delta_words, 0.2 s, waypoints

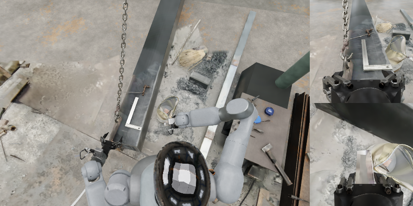R 115 1301 419, -14 96 25, -10 -27 96, 46. L -278 1141 287, 22 58 79, 96 1 -28, 97. Camera 1546, -1 91 41, 100 2 0

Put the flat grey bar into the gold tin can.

R left 4 up 33 away 44 tipaway 3 ccw 8 tipright 4 close 46
